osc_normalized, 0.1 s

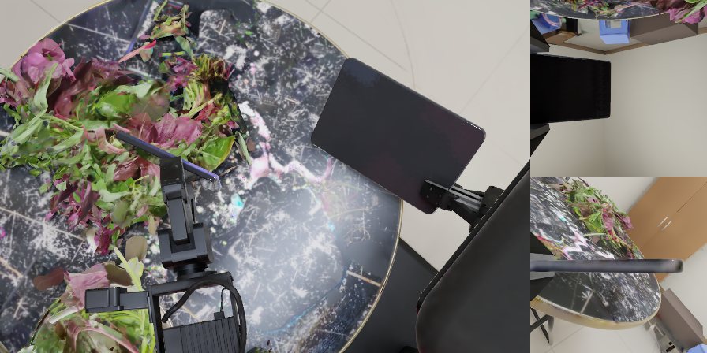R 120 -217 66, 94 23 -26, 0 -75 -66, 9. L 392 55 247, 80 -60 0, 0 0 100, 67. Camera 200 96 898, 16 -17 -97, -73 -68 0

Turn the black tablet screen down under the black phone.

[0.001, 0.003, -0.001, 0.138, 0.031, -0.032, 1.00, 0.000, 0.000, 0.000, 0.000, 0.000, 0.000, 0.51]
